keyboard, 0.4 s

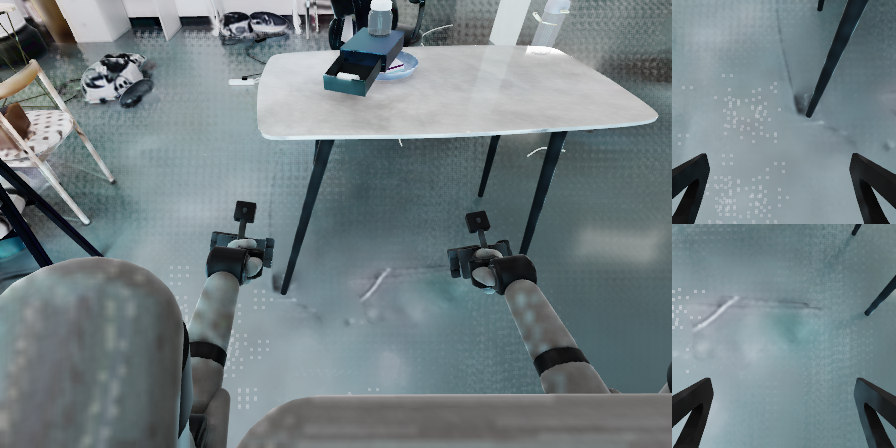R 333 632 522, 10 68 73, 98 -20 5, 89. L -219 607 532, -13 65 75, 98 19 0, 89. Base. Camera 454, 0 71 71, 100 0 0

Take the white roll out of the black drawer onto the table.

R> r7 x1 L> r8
